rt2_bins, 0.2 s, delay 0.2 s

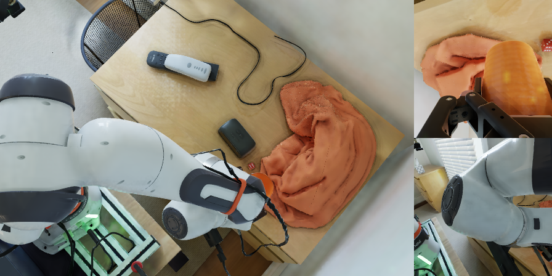R 370 -328 92, 63 -18 -76, 27 96 0, 73. Camera 163 -351 1281, 17 17 -97, 72 -69 0

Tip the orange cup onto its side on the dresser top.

0 128 128 128 128 128 128 161
